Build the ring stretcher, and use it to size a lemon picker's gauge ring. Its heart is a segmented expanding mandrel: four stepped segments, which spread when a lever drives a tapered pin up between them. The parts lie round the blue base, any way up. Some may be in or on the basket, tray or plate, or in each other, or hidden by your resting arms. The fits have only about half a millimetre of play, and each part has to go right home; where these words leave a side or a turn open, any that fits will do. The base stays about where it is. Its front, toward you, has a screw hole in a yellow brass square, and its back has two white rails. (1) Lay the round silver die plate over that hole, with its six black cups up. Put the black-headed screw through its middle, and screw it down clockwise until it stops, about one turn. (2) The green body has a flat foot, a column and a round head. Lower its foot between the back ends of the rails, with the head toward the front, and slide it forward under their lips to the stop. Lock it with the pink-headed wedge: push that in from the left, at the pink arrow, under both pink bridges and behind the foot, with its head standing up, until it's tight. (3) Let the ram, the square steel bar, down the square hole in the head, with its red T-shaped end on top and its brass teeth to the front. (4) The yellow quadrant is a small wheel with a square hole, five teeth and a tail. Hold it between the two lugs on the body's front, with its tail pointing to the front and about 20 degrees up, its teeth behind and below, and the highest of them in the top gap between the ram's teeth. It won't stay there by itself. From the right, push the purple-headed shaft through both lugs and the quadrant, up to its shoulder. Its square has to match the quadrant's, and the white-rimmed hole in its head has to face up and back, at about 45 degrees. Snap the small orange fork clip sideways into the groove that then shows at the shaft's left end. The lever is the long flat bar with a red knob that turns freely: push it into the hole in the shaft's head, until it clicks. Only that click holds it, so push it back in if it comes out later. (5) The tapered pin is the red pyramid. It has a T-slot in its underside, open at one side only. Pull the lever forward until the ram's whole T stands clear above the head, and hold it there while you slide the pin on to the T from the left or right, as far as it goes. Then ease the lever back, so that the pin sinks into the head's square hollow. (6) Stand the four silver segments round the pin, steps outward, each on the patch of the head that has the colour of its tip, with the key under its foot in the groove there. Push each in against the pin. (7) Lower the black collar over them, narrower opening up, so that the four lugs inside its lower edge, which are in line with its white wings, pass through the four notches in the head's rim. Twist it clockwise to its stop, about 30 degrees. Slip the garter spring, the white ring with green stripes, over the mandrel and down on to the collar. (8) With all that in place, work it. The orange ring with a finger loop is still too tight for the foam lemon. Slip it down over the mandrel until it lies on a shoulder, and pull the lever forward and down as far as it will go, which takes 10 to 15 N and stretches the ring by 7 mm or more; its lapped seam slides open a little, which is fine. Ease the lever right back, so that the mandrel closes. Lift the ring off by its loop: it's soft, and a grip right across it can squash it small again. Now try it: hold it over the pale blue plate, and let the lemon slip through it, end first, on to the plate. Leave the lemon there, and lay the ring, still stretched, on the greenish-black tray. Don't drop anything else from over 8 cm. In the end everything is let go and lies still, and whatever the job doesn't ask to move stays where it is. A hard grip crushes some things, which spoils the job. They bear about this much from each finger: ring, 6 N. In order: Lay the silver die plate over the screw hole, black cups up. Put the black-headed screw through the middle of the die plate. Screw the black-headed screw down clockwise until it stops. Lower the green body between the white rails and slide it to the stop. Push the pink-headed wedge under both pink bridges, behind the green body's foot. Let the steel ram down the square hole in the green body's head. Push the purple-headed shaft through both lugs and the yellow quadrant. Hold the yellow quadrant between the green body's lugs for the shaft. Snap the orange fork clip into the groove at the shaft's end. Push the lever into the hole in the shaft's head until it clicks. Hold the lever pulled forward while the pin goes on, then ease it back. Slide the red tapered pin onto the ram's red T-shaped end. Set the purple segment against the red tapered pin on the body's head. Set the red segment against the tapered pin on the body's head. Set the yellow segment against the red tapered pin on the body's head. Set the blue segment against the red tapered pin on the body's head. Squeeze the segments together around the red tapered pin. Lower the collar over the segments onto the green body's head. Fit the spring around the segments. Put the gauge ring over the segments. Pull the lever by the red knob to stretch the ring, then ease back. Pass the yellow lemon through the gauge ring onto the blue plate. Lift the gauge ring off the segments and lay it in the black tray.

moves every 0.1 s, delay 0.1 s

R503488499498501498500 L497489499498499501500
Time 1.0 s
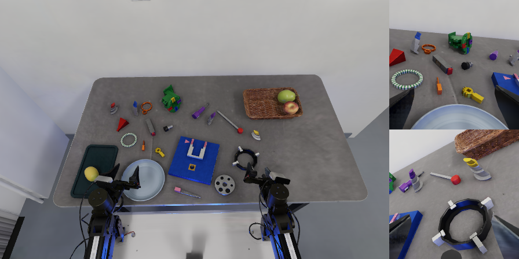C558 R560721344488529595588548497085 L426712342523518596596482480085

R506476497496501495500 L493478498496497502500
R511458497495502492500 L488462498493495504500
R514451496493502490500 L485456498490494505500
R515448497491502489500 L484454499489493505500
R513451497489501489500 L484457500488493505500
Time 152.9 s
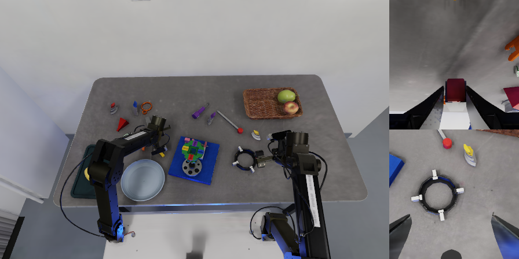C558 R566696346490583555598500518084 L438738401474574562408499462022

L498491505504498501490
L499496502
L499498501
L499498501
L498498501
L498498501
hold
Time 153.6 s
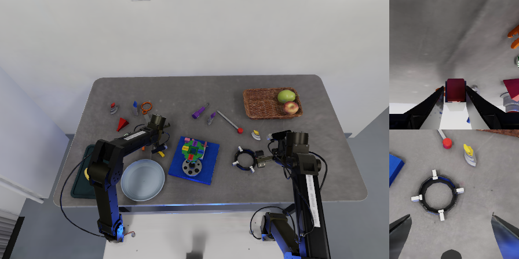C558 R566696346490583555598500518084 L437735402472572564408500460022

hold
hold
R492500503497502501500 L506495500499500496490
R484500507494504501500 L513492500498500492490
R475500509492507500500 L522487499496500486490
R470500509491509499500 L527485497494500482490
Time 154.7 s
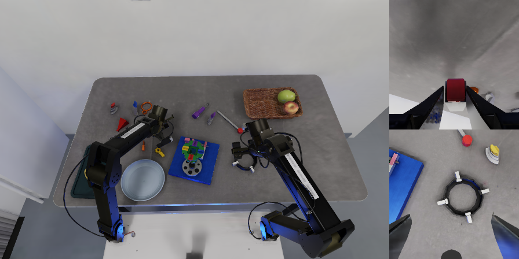C558 R546695351495589545599500511084 L448726402490581558413521456022

R469497501501508496500 L522486487491499485490
R468496500502507496500 L521485486491499485490
R469496498504507496500 L521484484491499485490
R469496495505506496500 L521483483490498485490
R469496495506506497500 L521483482490498485490
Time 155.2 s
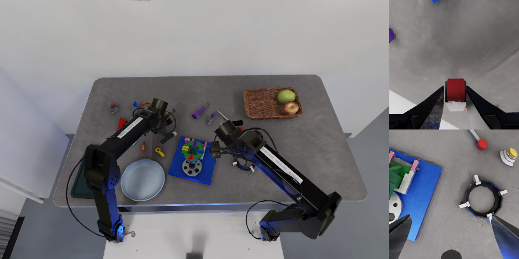C558 R529693350502588547600495505084 L456718398505586551420534450022

R469495493507506498500 L520482480489498486490
R469495491508505498500 L519482478489499486490
R470494490508504498500 L519482477488499486490
R471494489509504499500 L518481476488498486490
R471494487509503500500 L519480475487498485490
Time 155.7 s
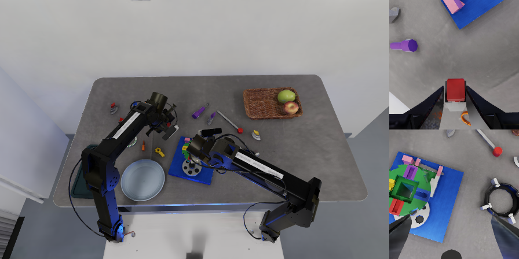C558 R511691345504583556600494502084 L463708391518589541430541442022

R471494486510503500500 L519480474487498485490
R472494484510502501500 L519479471486498485490
R473493482510502501500 L518477469486498486490
R477493484509502502500 L517478470486498486490
R485495489508502501500 L517477468485498486490
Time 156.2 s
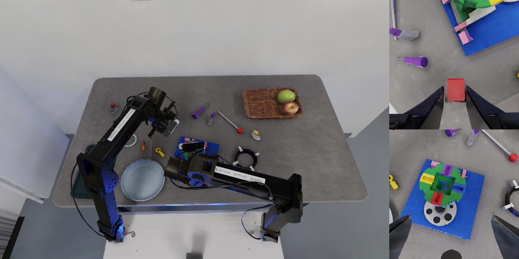C558 R495688336501575566600498502084 L469698383532590530442544431022

R492497494506502500500 L517476465483498485490
R496497497505501499500 L515478467484498487490
R499499499503501499500 L516477465483498486490
R502499501503501498500 L517476463482497486490
R503500502502502498500 L515480467483499487490
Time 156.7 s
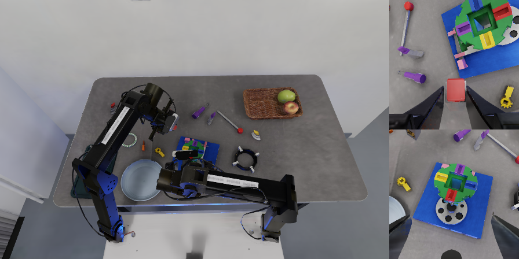C558 R491686332498571570600501502084 L473687372543588519454539421022

R503500503502501498500 L521488472482499486490
R503500503502501498500 L527495475479497485490
R503500503502501497500 L532502478475496484490
R503500503502501498500 L535505480474497484490
R504500503502501498500 L526502484481499488490
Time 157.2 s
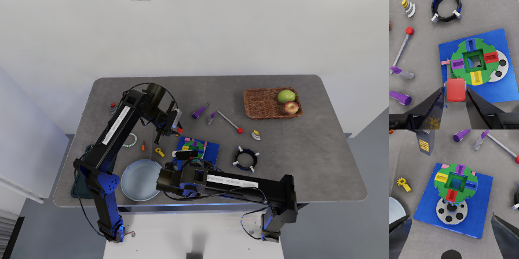C558 R491686332499571570600501501084 L481685365555583504466527410022

R503500503502501498500 L523500485483499489490
R503500503502501498500 L523498485483499488490
R503499503502501498500 L524500485481499487490
R503499503502501498500 L518500486485501490490
R503499503502501498500 L515499486487501491490
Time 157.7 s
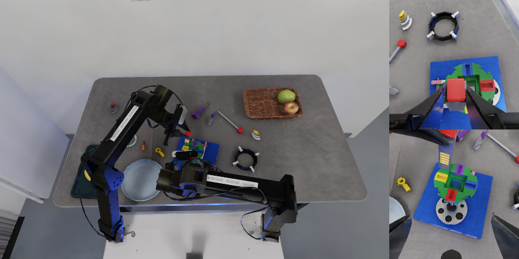C558 R491687332499571570600501501084 L488687363563578494473514405022

R503500503502501498500 L514500487488501491490
R504500503502501498500 L515500487487502491490
R503500502 L514499487487502491490
R503500502 L513498487488502491490
R503500502 L511499487490502492490
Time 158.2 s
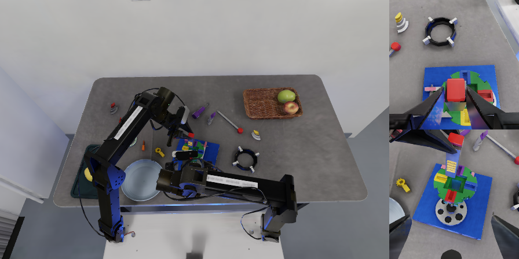C558 R491687332499571571600500501084 L491690362565575489476507403022

R503500502 L510500487491503493490
R503500502 L508499488492503494490
R503500502 L507498488492503494490
R503500502 L506498488492503495490
R503500502 L506498488492503495490
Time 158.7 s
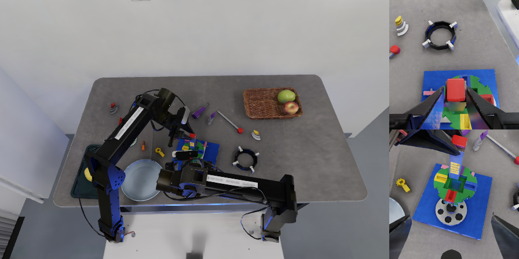C558 R491687332499571571600500501084 L492690362567573488476507403022

R503500502 L506498488492503495490
R502500501 L506498488492503495490
L506498488492503495490
L506498488492503495490
L505498489492502495490
